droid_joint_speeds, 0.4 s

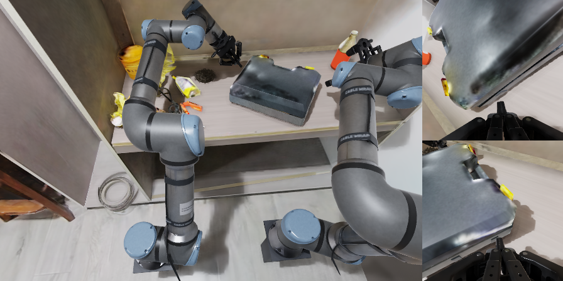R joints -113 -81 -97 -70 122 -48, 469 -468 99, 50 36 -79, 52 -85 -6, 0. L joints -100 -124 -44 -100 51 150, 660 -148 71, -9 -62 -78, -35 75 -56, 1. Camera -184 24 708, 57 -2 -82, -7 -100 -3

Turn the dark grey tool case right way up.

[0.05, -0.01, -0.08, 0.12, -0.02, 0.06, 0.99, -0.04, -0.04, -0.07, 0.10, 0.01, -0.05, 1.00]
